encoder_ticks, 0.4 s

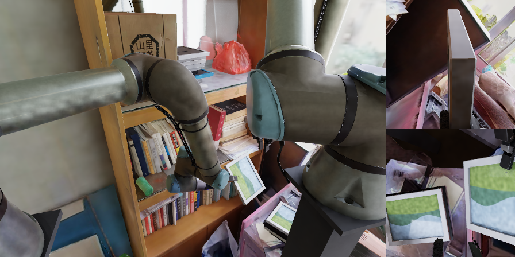R joints 64 -43 124 -165 -101 44, 434 -419 443, -18 -11 -98, 91 36 -21, 23. L joints 35 2 66 -51 115 -37, 459 -309 265, 15 -95 -27, -66 -30 69, 17. Camera -234 60 967, 84 -21 -49, -24 -97 0
2781,1564,3454,173,901,2545,23,2448,2073,2802,1465,3359,1623,17

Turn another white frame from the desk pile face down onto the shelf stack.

2818,1420,3461,253,994,2596,43,2434,1881,2964,1562,3271,1938,0
